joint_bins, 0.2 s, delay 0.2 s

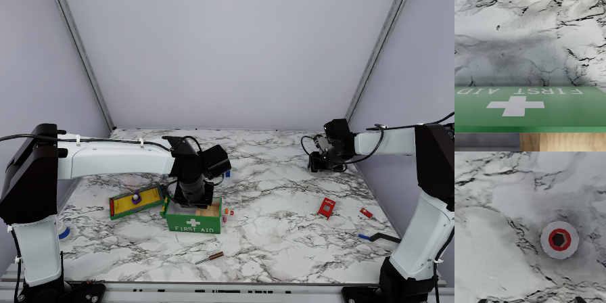R joints 8 105 64 -20 0 6, 430 -342 58, 50 7 -86, 5 -100 -5, 52. L joints -59 110 86 -58 -12 -55, 230 83 90, 25 -1 -97, -5 -100 -1, 27. Camera -175 -1 643, 76 0 -65, 1 -100 1

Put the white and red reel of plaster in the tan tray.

127 131 131 127 131 128 139 128 128 128 128 128 128 73
